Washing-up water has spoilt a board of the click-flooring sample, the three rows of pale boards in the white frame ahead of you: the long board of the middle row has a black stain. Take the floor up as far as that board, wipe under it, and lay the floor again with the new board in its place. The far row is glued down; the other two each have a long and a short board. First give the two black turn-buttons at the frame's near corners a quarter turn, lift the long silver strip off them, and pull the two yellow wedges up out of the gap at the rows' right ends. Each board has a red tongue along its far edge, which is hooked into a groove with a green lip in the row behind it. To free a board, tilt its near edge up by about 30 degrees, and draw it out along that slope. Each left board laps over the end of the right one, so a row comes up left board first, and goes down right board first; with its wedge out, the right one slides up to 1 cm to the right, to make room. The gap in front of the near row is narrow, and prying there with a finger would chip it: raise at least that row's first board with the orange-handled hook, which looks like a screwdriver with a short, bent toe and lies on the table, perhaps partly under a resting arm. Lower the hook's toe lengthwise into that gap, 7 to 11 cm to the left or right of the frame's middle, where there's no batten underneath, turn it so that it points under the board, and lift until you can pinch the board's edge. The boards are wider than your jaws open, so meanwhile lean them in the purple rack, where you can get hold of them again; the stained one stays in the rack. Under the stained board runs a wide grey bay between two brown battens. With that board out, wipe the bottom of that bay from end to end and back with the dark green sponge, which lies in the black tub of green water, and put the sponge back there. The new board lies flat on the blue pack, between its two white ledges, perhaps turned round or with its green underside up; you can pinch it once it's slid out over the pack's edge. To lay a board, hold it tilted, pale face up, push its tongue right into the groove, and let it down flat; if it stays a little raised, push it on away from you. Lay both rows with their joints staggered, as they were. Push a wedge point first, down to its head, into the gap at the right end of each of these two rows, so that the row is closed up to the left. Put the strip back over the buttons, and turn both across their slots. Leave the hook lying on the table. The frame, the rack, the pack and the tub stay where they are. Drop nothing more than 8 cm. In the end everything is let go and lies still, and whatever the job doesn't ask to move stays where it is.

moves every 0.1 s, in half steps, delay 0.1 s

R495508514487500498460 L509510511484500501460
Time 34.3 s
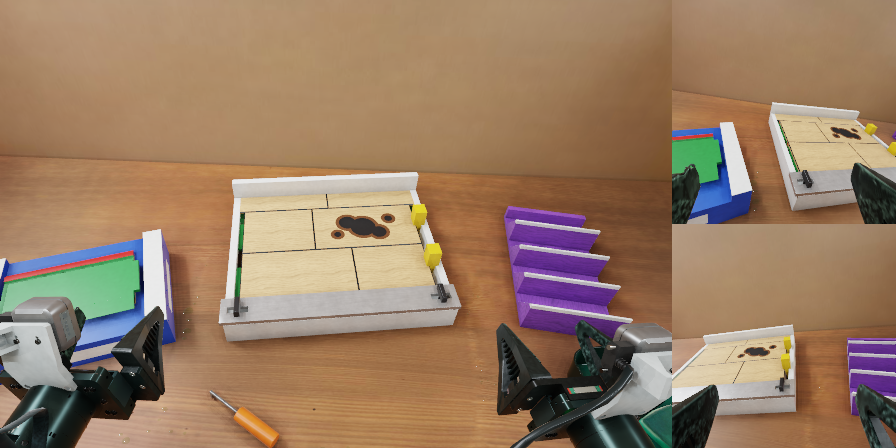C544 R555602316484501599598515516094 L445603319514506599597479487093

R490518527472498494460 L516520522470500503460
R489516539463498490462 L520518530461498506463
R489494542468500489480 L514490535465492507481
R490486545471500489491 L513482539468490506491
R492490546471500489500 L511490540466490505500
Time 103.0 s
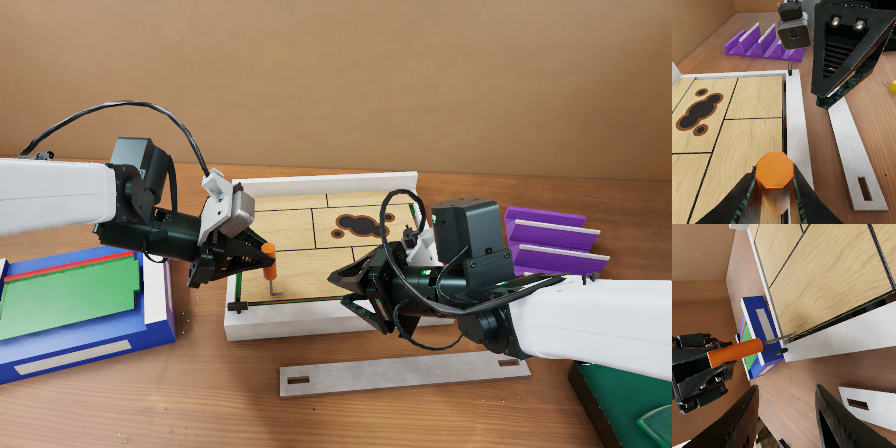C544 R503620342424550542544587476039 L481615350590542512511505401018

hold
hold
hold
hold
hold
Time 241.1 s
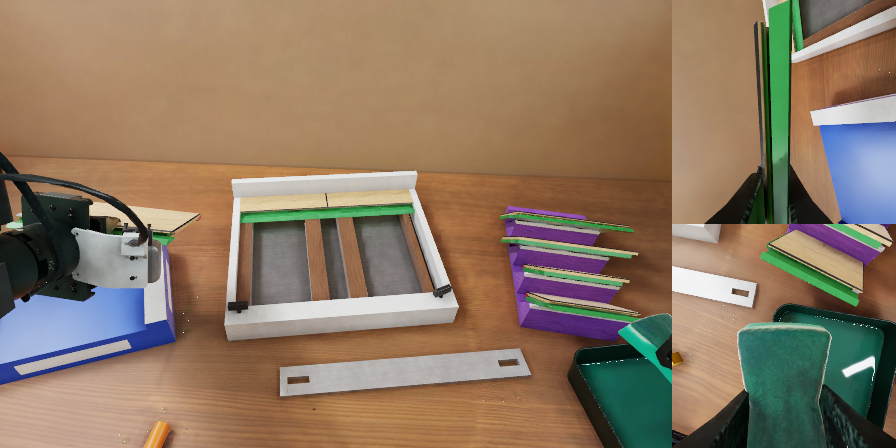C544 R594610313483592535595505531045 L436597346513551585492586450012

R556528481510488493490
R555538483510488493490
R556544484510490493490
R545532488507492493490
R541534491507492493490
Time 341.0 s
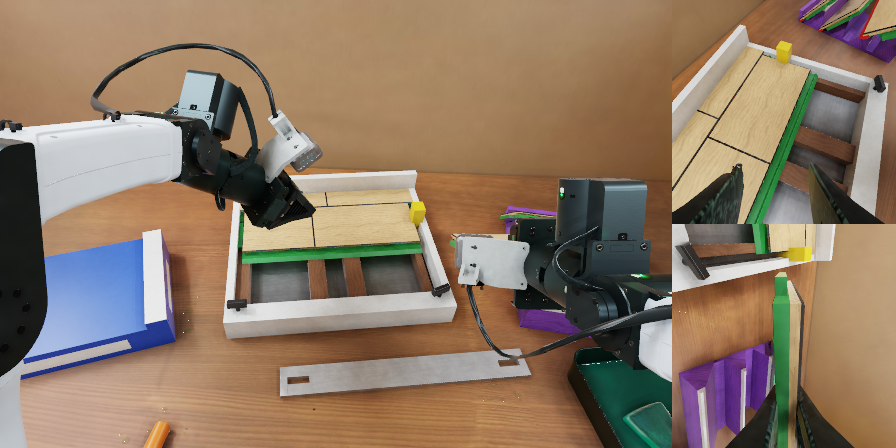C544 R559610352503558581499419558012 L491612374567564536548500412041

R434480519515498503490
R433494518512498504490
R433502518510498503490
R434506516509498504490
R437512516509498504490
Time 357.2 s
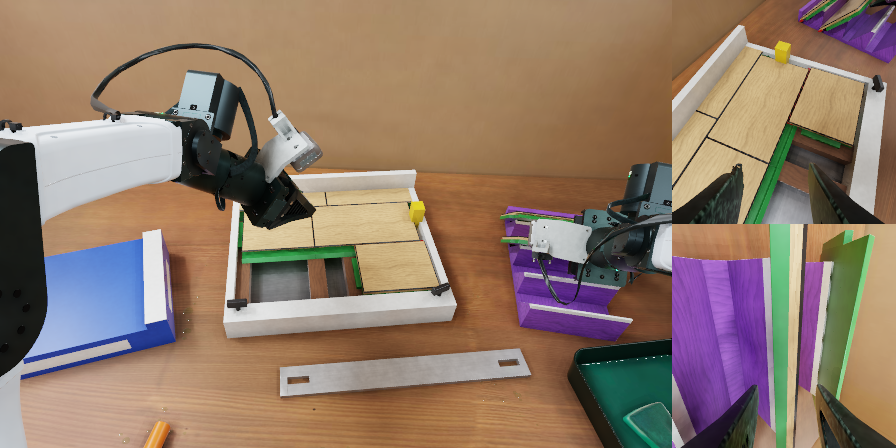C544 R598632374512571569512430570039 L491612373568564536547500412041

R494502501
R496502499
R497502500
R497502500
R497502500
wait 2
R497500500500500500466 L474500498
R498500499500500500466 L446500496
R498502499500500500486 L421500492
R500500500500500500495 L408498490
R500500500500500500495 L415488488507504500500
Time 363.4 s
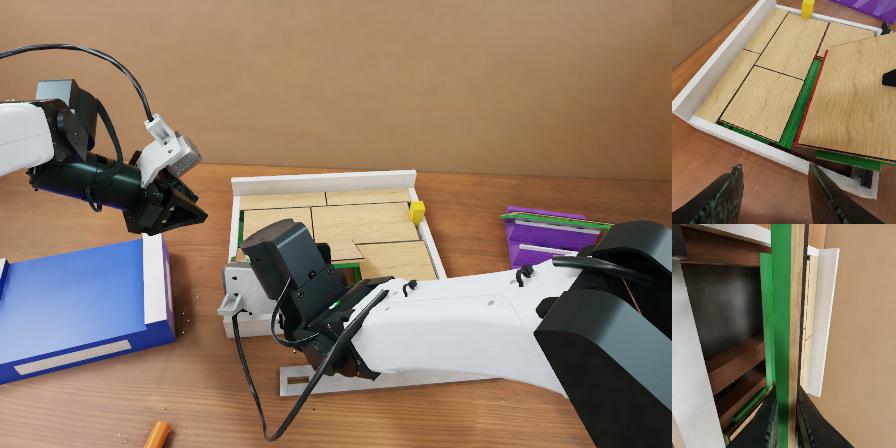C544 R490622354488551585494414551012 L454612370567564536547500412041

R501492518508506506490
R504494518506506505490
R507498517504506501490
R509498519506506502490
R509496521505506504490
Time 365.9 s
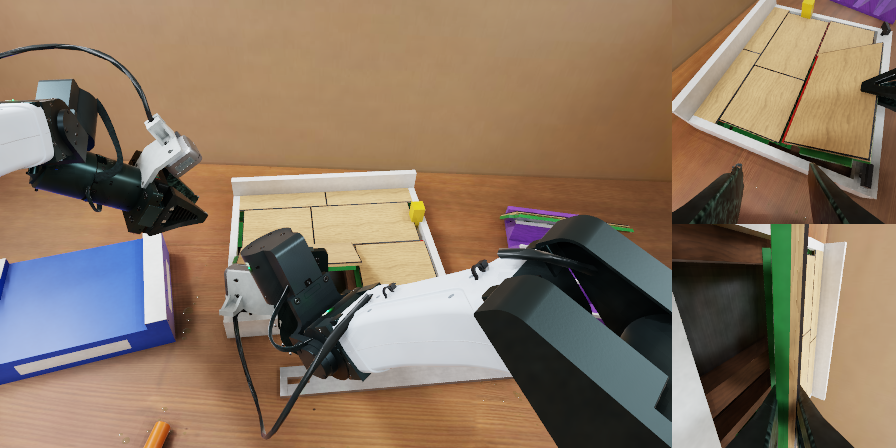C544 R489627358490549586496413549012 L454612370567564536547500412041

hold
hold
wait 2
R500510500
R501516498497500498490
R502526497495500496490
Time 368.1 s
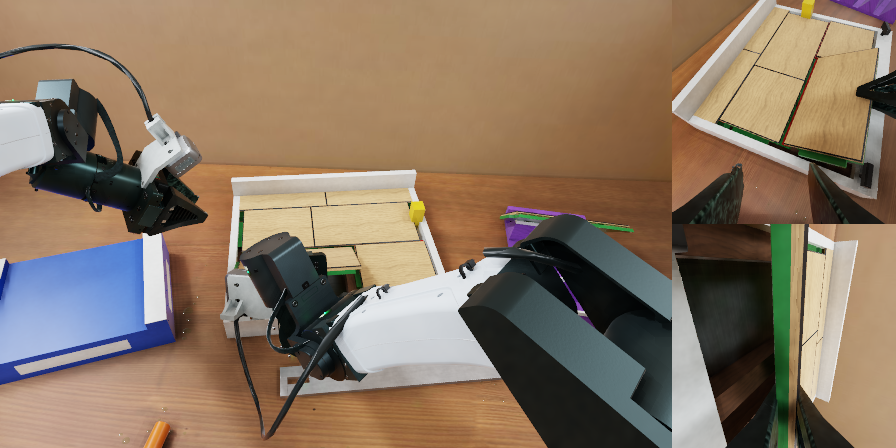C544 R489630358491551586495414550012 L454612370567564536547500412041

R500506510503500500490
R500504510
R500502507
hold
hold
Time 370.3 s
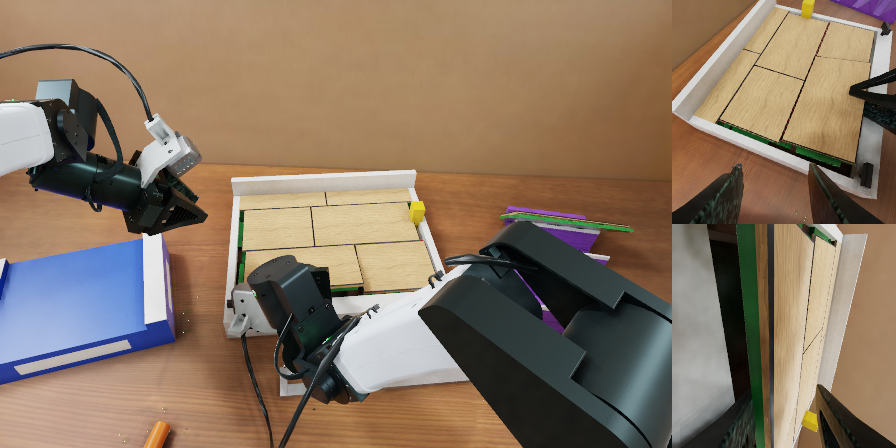C544 R491635358493546589492411545039 L454612370567564536547500412041

R494464464493498510500
R491448469497498510500
R488432472499496512500
R486440478501496513500
R483452483503496512500
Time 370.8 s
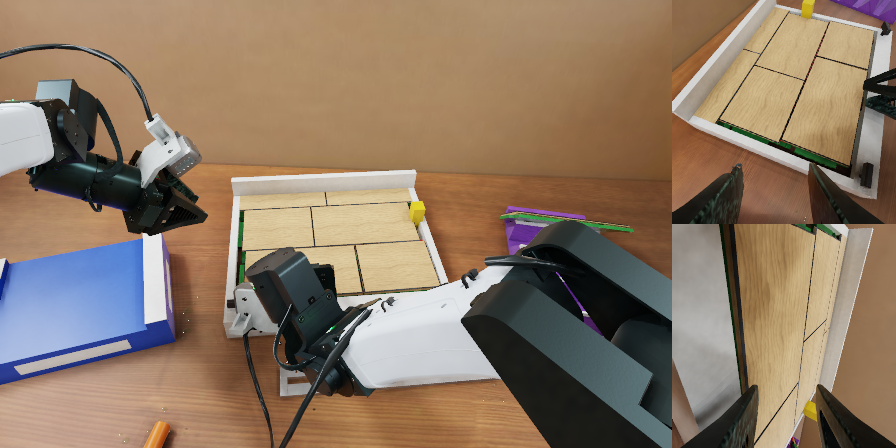C544 R493631355495551586491414550039 L454612370567564536547500412041

R482470484502496511500
R482474484500496510500
R482474484500496510500
R482474484502496511500
R484474488503496510500
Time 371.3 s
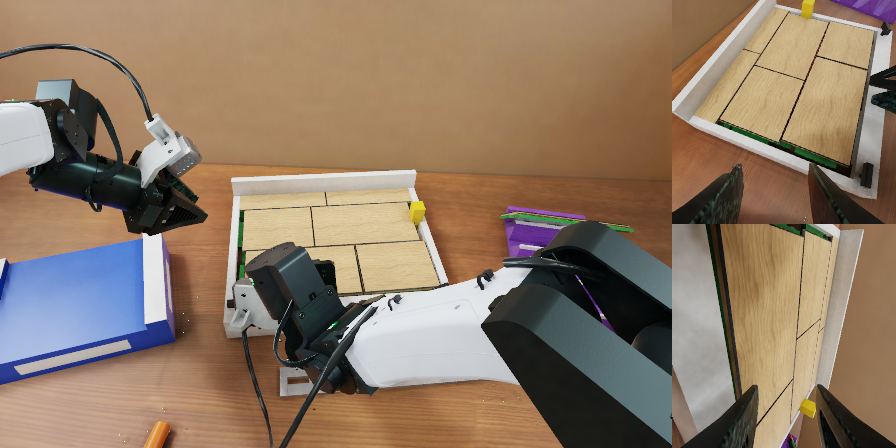C544 R492629354493550586492414550039 L454612370567564536547500412041

R491484491501498506500
R498496496
R501504496
R501504498
R501504498
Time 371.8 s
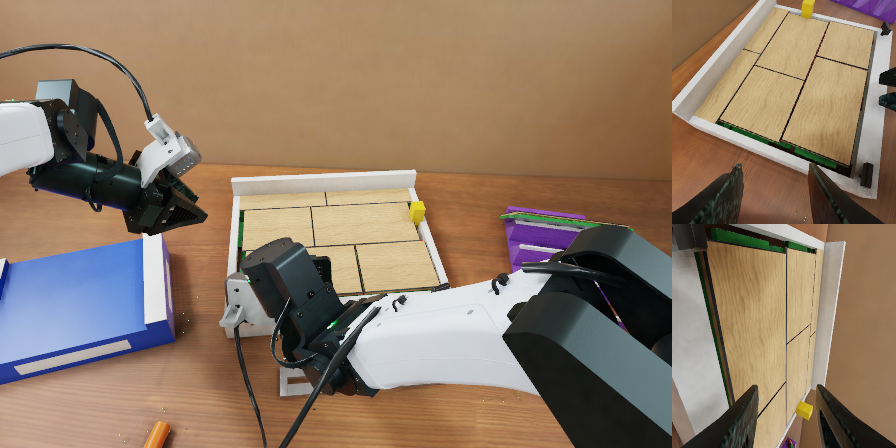C544 R491626353491549587495413549039 L454612370567564536547500412041

R501504498
R501504498
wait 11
R511498488492512504506
R521492478486524509507
R525472476486536519500
R519446487493546530500
R516438492497550535500
R517446490497552535500
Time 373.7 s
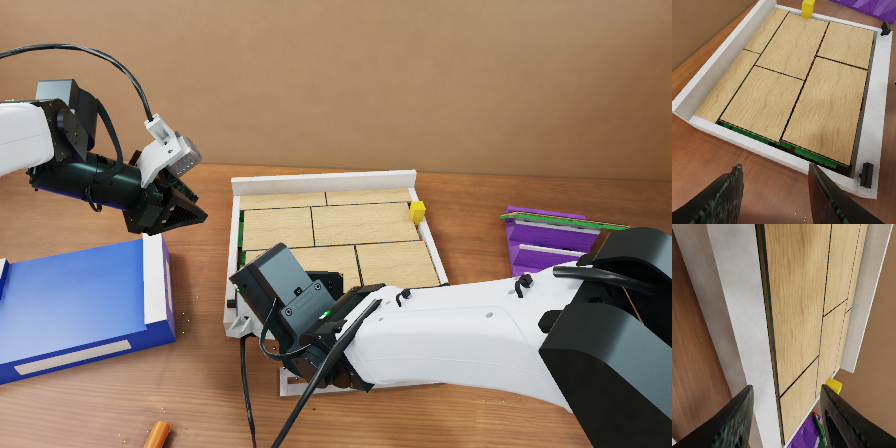C544 R497629345504563577501423563046 L454612370567564536547500412041

R519454487495554534500
R519458487494554533500
R517458487495554534500
R515462489497554535500
R517470487494554535500
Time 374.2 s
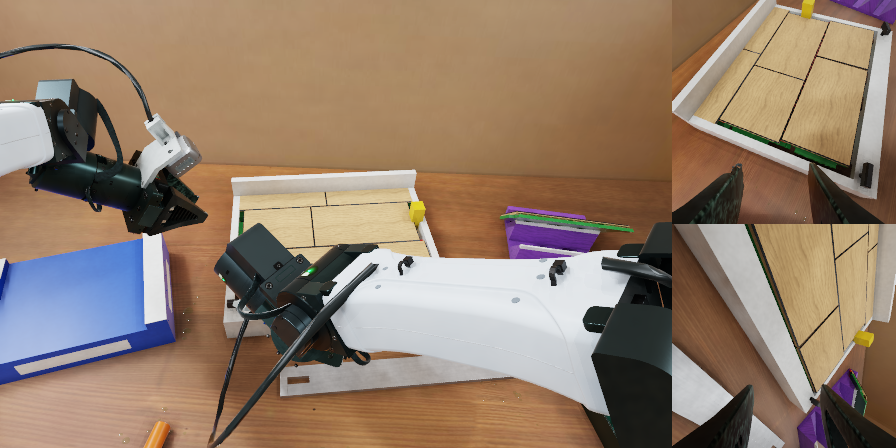C544 R504625338521573565527432568046 L454612370567564536547500412041

R515476486493554534500
R515482486490552535500
R513486485489552532500
R519492484486552529500
R519494484486554529500
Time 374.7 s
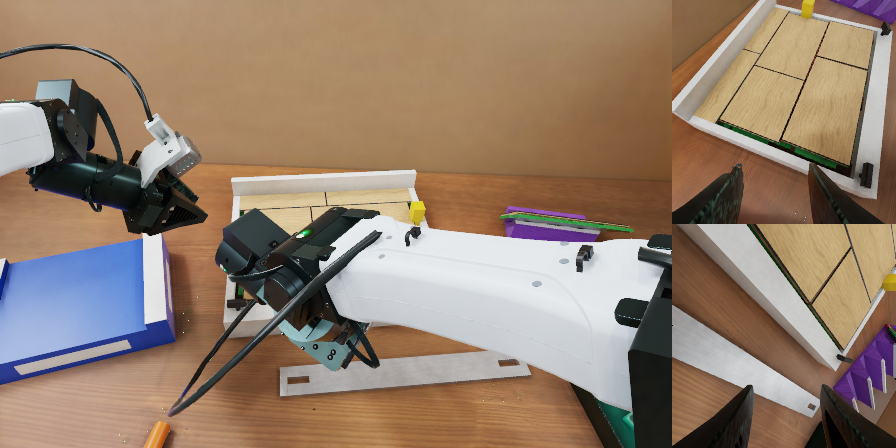C544 R509622331528582549554444563046 L454612370567564536547500412041

R519500481484552528500
R518502479483552527500
R518502479483552527500
R517502480483552527500
R516502477484552525500
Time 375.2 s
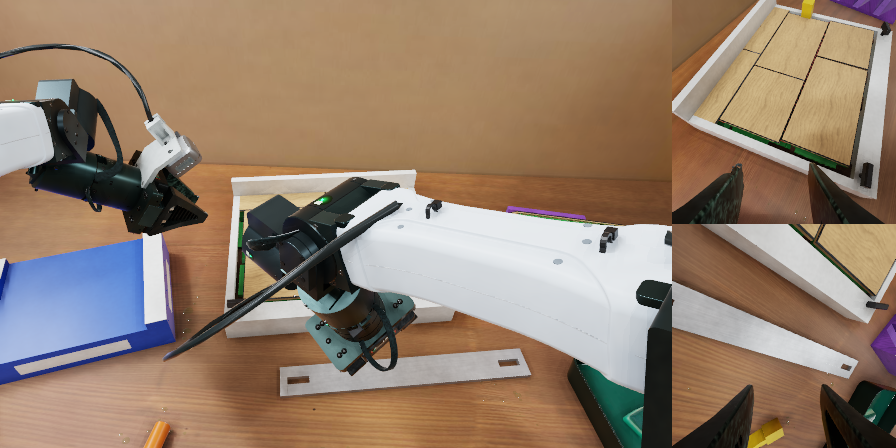C544 R515623325531590530575458551046 L454612370567564536547500412041

R516500477482550524500
R516498475482550524500
R519498474482550524500
R518498471482550524500
R522502466481550523500
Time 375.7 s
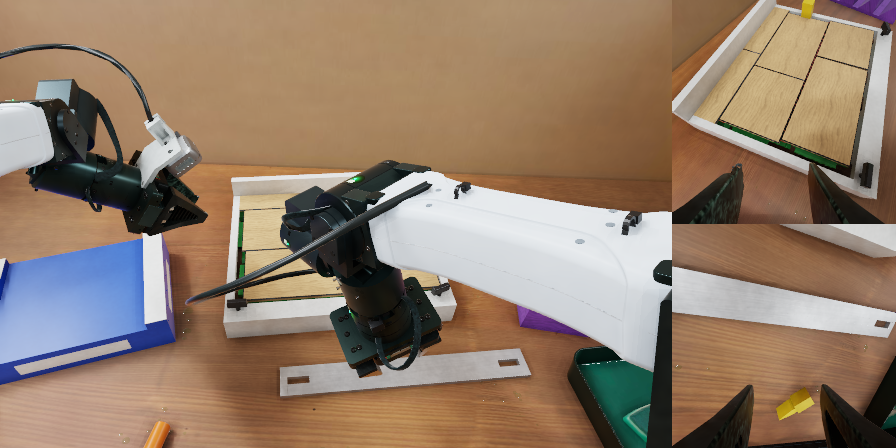C544 R521624319527596508591472531046 L454612370567564536547500412041

R525508462478550521500
R525512462475550521500
R525512462475548521500
R524512460476548520500
R521510461478548521500
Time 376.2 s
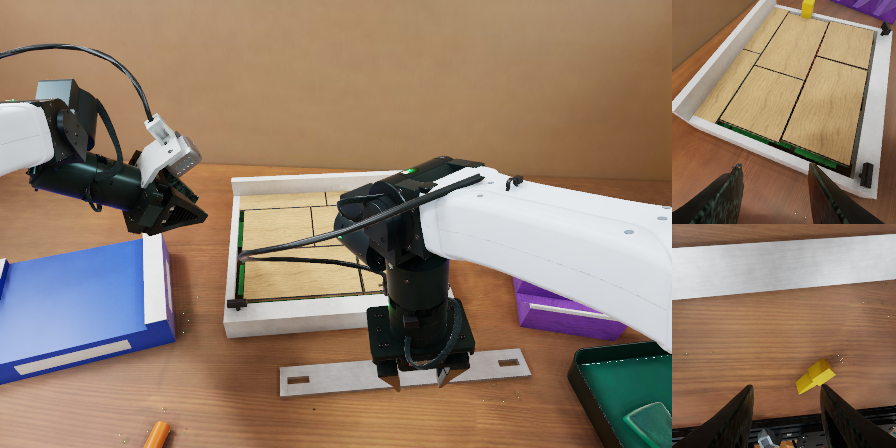C544 R526626312514598488599486504046 L454612370567564536547500412041

R521510461478548521500
R521512464478548521500
R519514464478546521500
R517514466478546521500
R518514469478546521500
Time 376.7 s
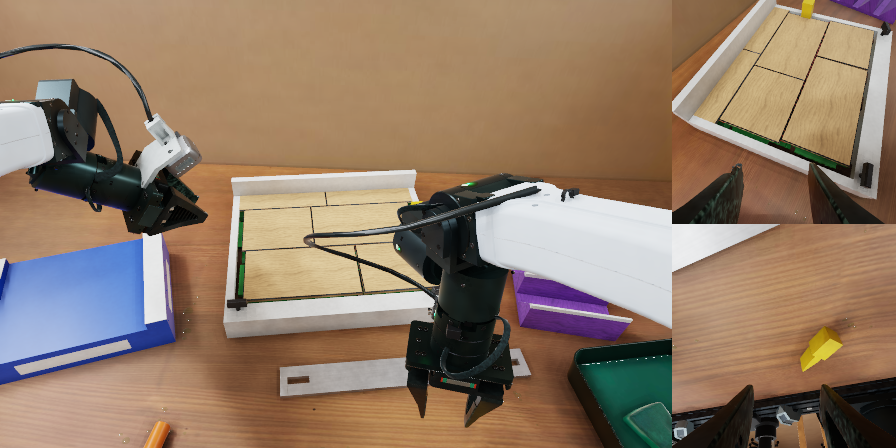C544 R534629303497595470596494474046 L454612370567564536547500412041

R517516470479546522500
R516518472479546522500
R514518473480544520500
R511516478481540519500
R507514483485534517500
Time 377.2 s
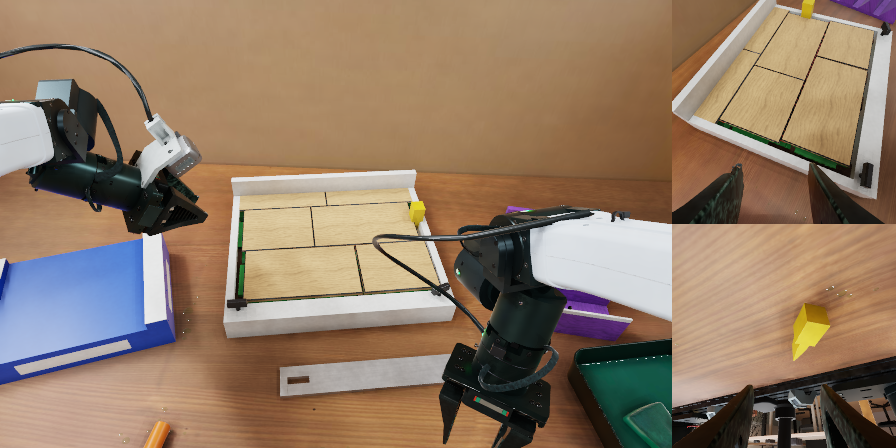C544 R539633296478588459586498448046 L454612370567564536547500412041

R504512488489528515500
R503510492491522513500
R502508494495520511500
R504510495495518511500
R505510494493518510500
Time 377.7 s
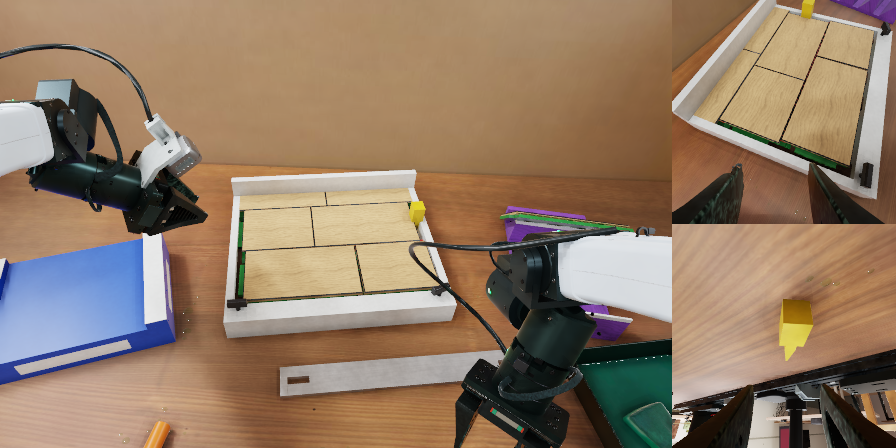C544 R541636292466584457577499436046 L454612370567564536547500412041

R506510495493518510500
R502508497495514506500
R500506500496508505500
R498504503499506504500
R499504504499506504500
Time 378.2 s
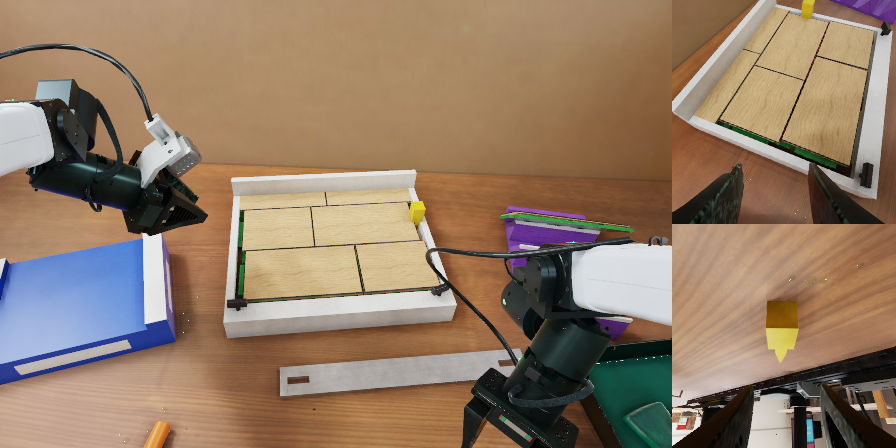C544 R542637291461581457573498431046 L454612370567564536547500412041

R499504504499506504500
R499502504499504504500
hold
hold
hold
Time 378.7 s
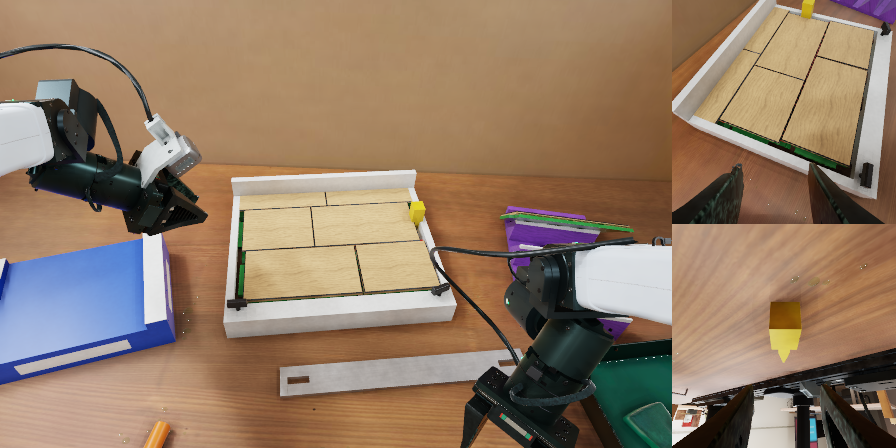C544 R542637291459581458571500430046 L454612370567564536547500412041

hold
hold
hold
hold
hold
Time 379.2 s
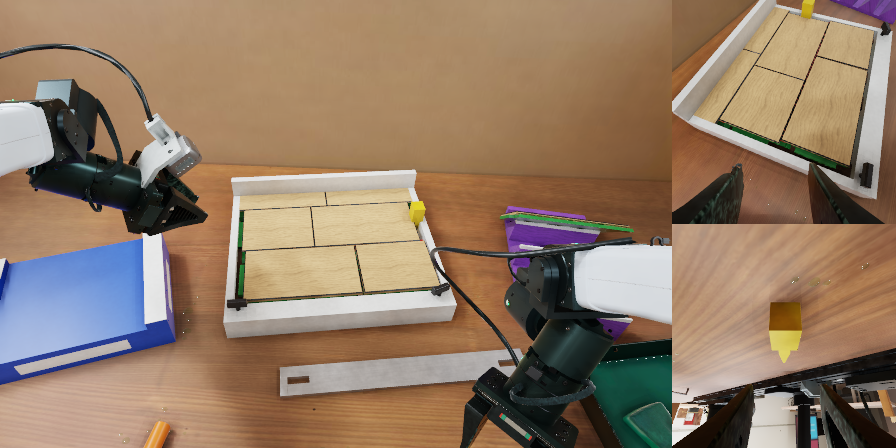C544 R542637291458580457571500430046 L454612370567564536547500412041

hold
R507516507500502500500
R512530514
R511524508
R508522503
R508524503500500497500
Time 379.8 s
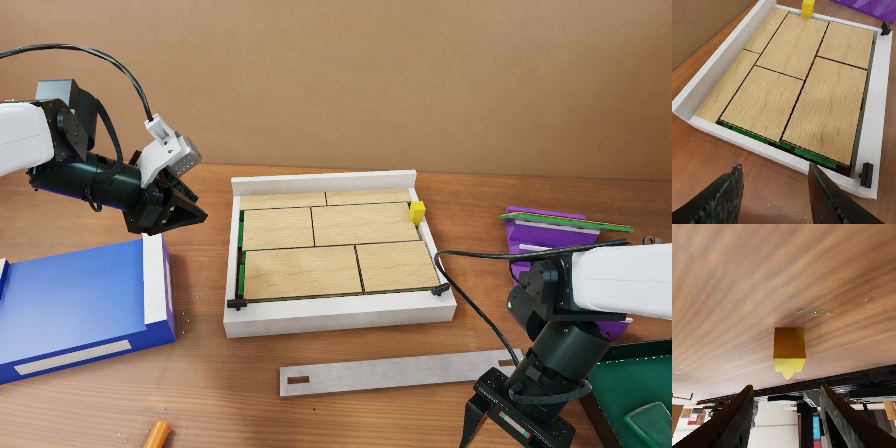C544 R543641294457580458570500429046 L454612370567564536547500412041

R507520500
R506518495
R505518496
R505520494
R505520494
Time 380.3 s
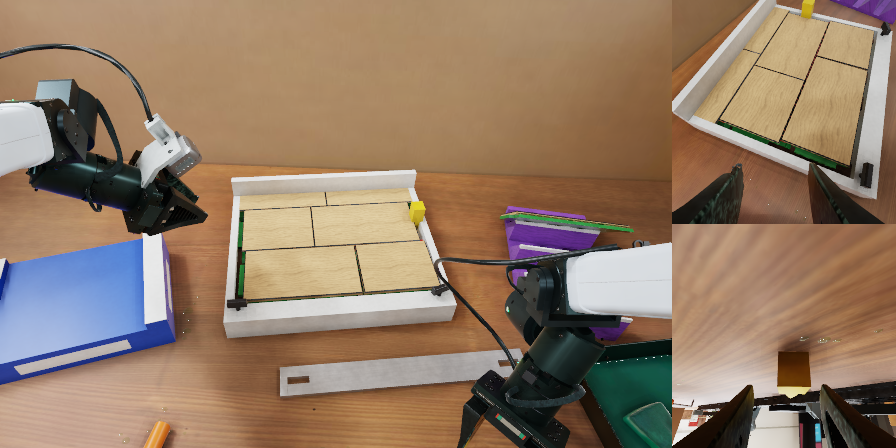C544 R543645295457580459570501428046 L454612370567564536547500412041

R505520494
R505520494
R505514494
R505508494
R505504496
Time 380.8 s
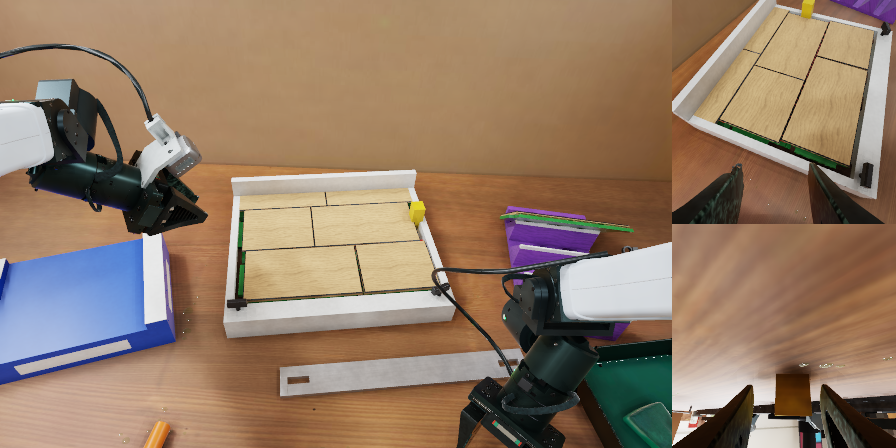C544 R543648294457580459570501428046 L454612370567564536547500412041

R505504496
R505504496
R505504496
R505502496
R505502496
R504502498
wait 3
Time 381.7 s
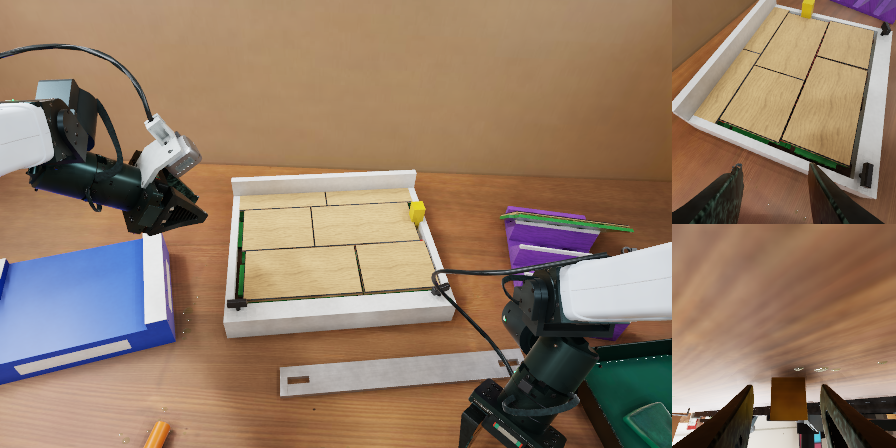C544 R544649294458580458570500428046 L454612370567564536547500412041

hold
R498500499500500500464
R498500499500500500464
R500500500500500500482
R499500502502500501491
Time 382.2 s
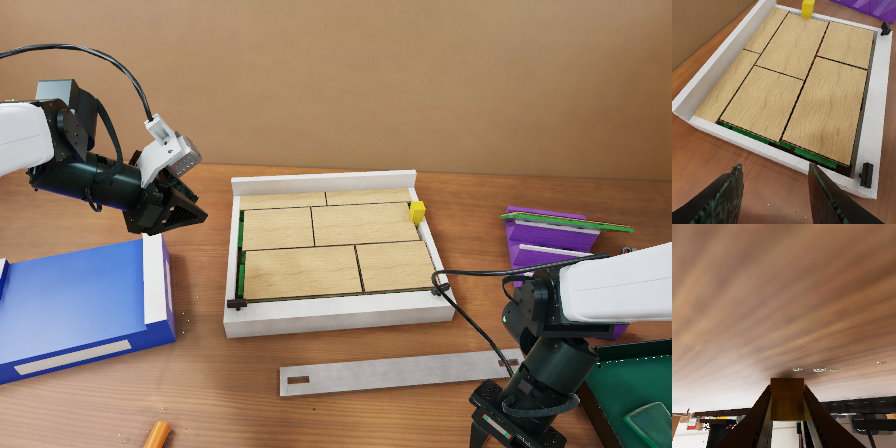C544 R544649294458580458570500429019 L454612370567564536547500412041

R499500502502500501491
R500500500500500500491
R499480502514500501490
R500460503530500500490
R499440509543498499490
R499428519550498499490
R497430525542496496490
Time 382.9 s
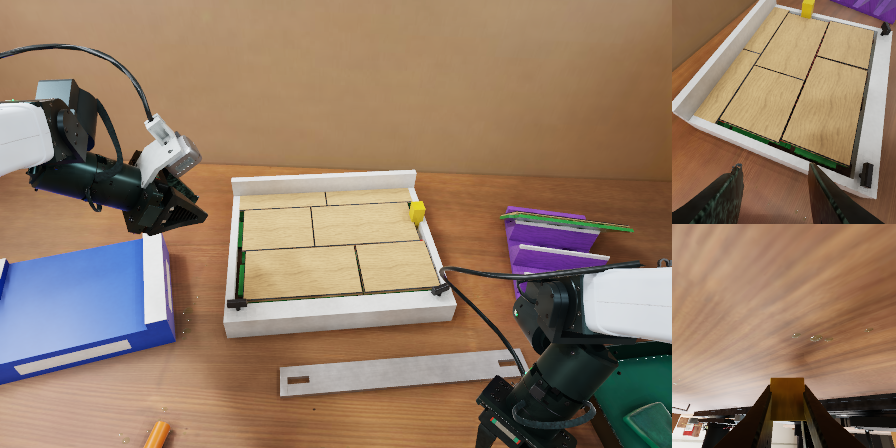C544 R544643294458586471570510429019 L454612370567564536547500412041

R496432529535494496490
R496428549533488489490
R495416575539484487490
R495412592546482481490
R496416594547482480490
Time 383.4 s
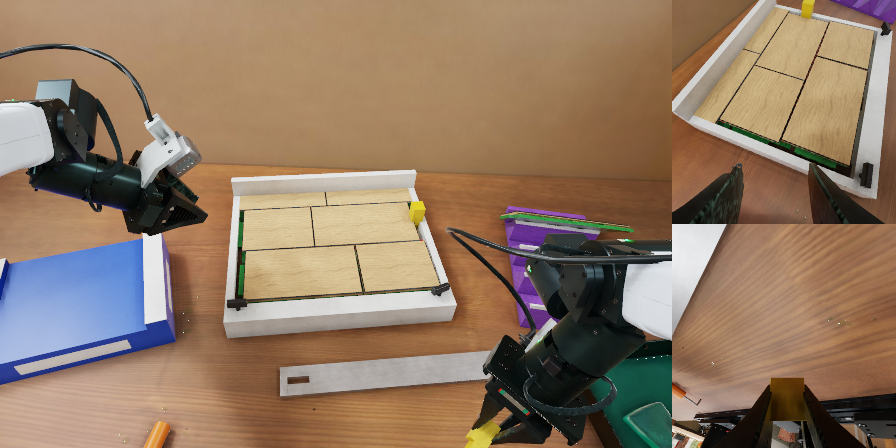C544 R544631303464593490575523438019 L454612370567564536547500412041

R497422592545482479490
R499426593545480479490
R497432592545480479490
R498438595545478479490
R499458566532484484490
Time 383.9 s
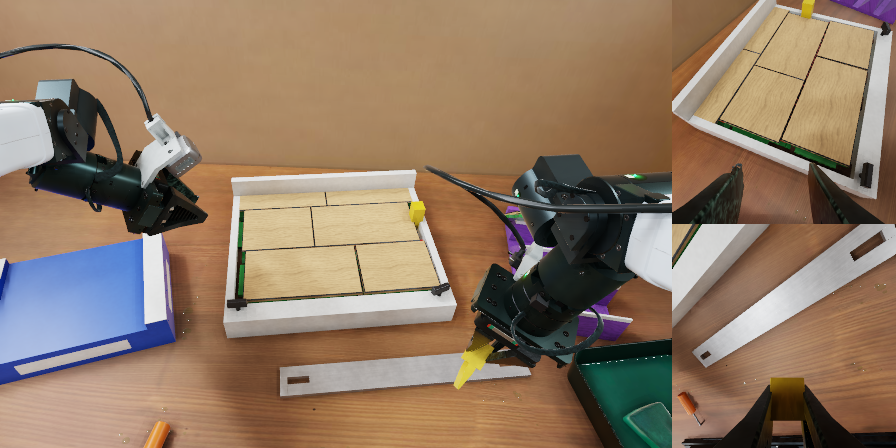C544 R543618320475596513584528454019 L454612370567564536547500412041

R499460566533484482490
R496458576537482480490
R493454591542480479490
R495456592544478477490
R496464591543478475490
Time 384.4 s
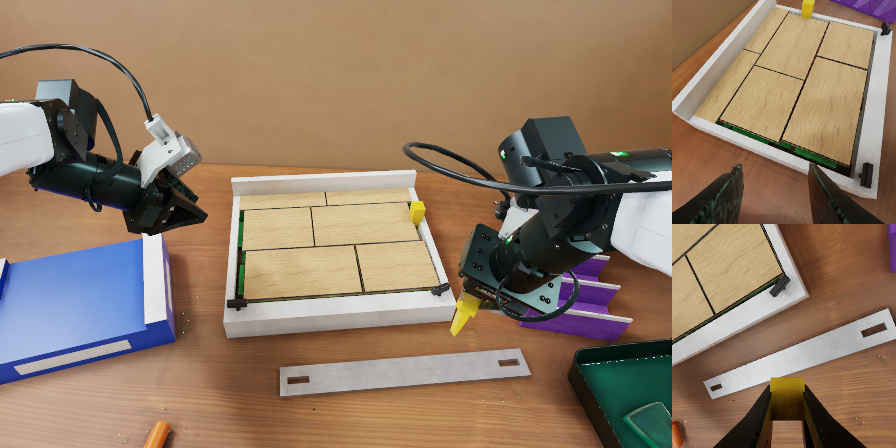C544 R543613335483593533591527469019 L454612370567564536547500412041

R495466592543478475490
R496472591543478475490
R494478590543478475490
R494490582540478472490
R495506575536478471490
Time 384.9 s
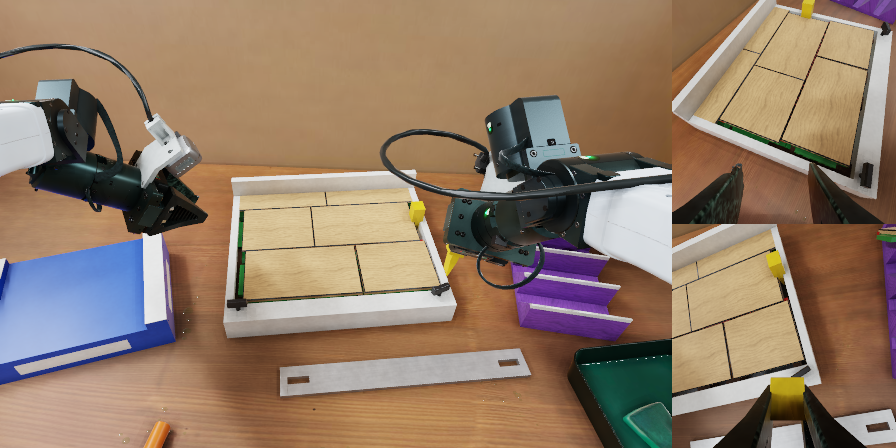C544 R543609356489579560597522488019 L454612370567564536547500412041

R495524571531478471490
R498530570531478471490
R500536562527482473490
R501538550522484476490
R502528528513490482490
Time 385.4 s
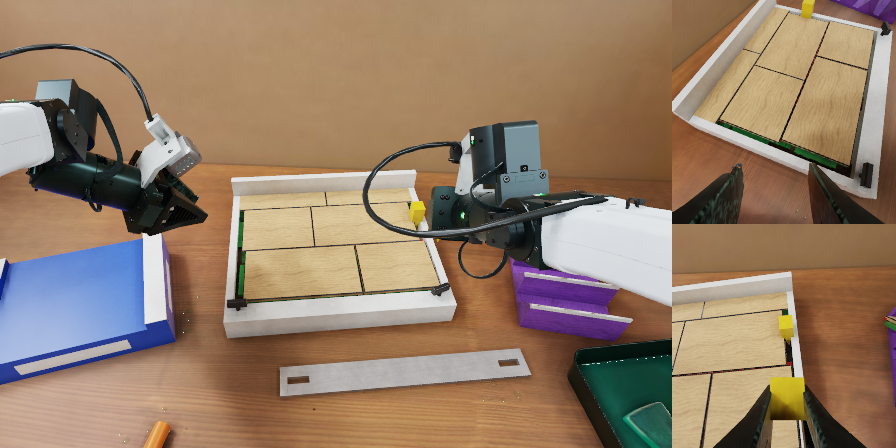C544 R542613373491562578600509505019 L454612370567564536547500412041

R500528520508492486490
R500524517507494490490
R501524516506496492490
R503528507502498494490
R504522505
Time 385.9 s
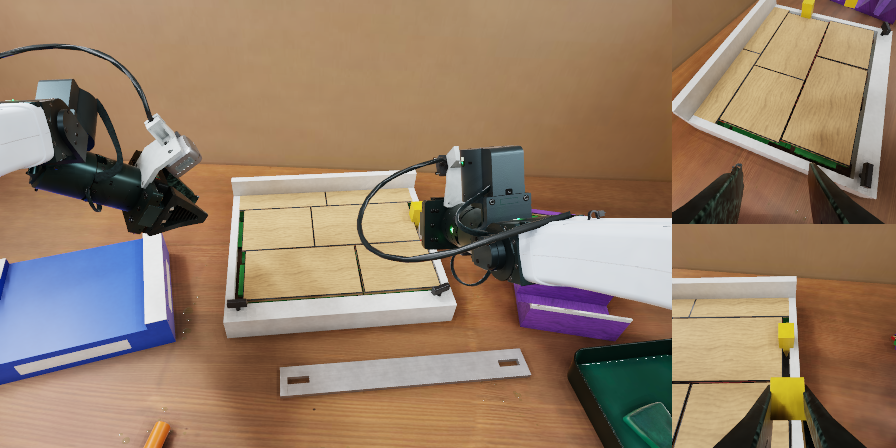C544 R541619377491558581599501510019 L454612370567564536547500412041

R503518502
R503516502
R503516502
R503516502
R503516502
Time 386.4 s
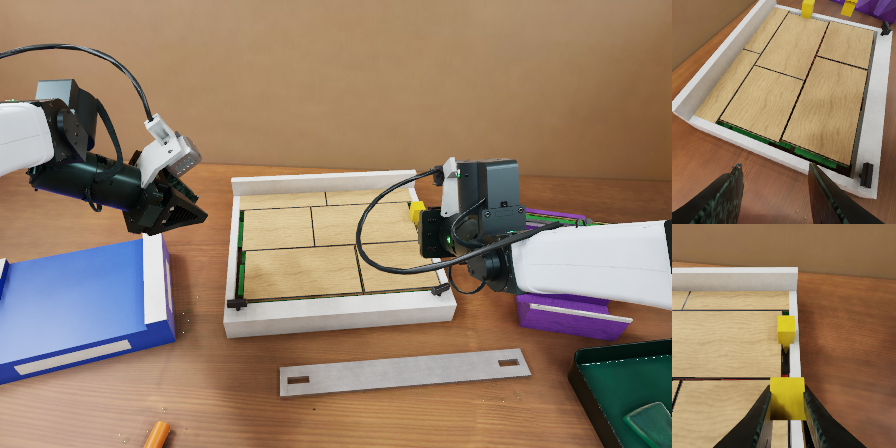C544 R541623377491557581599501511019 L454612370567564536547500412041

R503510502
R503504502
R502498504
R502496504
R502498504
R502498504
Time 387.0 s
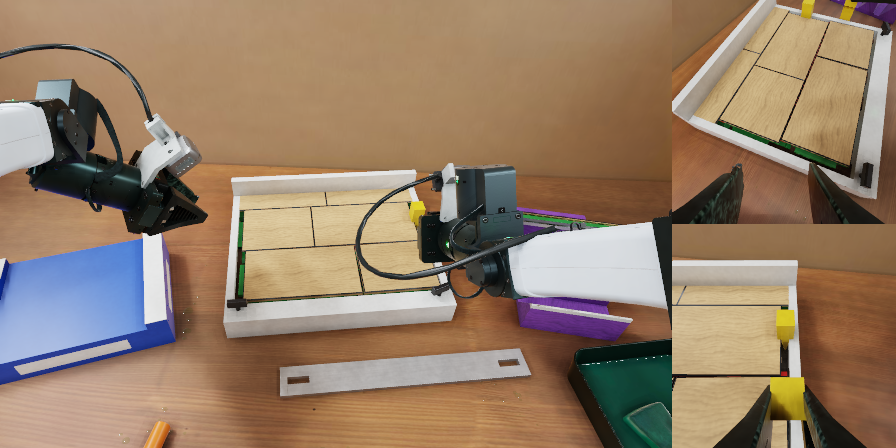C544 R541625377491558581599500511019 L454612370567564536547500412041

R500498503
R500496503
R500496503
R500496503
R499496502
R499496502
R499496502
R499496502
R499496502
R499496502
R499496502
R499496502
R499496502
R499496502
R499496502
R499496502
R499496502
R499496502
R499496502
R499502502
R499508502500500500490
R500514500497500500490
R501524498494500498490
R502528497493500500490
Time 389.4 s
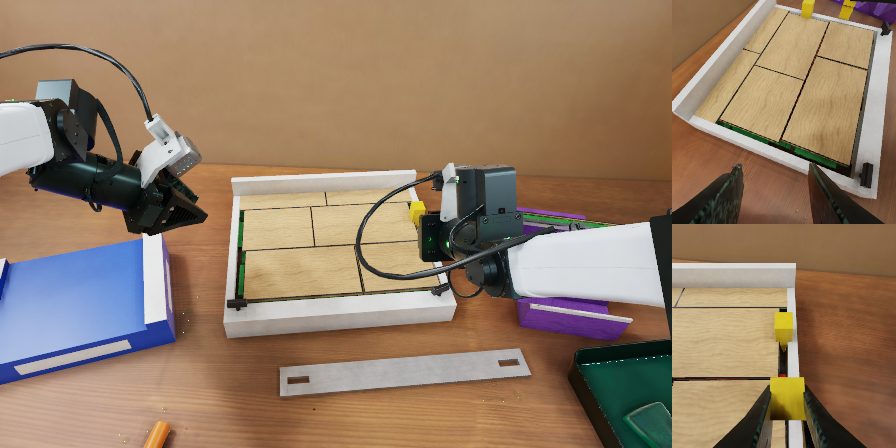C544 R542626378492557582599500510020 L454612370567564536547500412041

R502528497493500500490
R502520497
R501514498
R501514498
R501514498
R501512498
R502514497
R501512496
R501514496
R501512496
R501512496
R499510494
